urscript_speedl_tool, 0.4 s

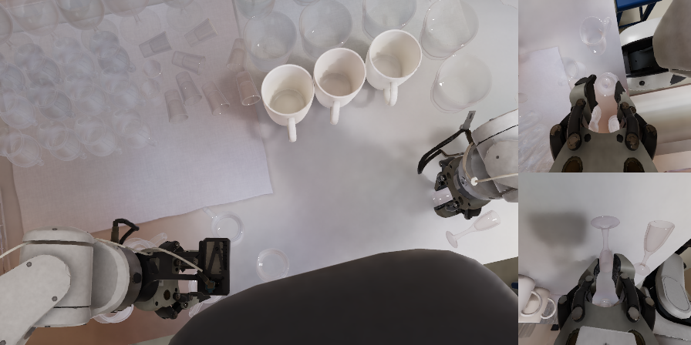R 301 950 159, -5 100 -3, 39 -1 -92, 23. L -83 855 20, 56 83 1, 1 0 -100, 30. Camera 971, 0 98 20, 100 0 0

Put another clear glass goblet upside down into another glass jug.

speedl(in_tool([-0.066, -0.015, -0.112, 0.04, -0.17, -0.63]), a=5) # right
rq_move(255) # right
speedl(in_tool([-0.008, -0.001, 0.012, -0.01, 0.00, -0.02]), a=5) # left
rq_move(154) # left
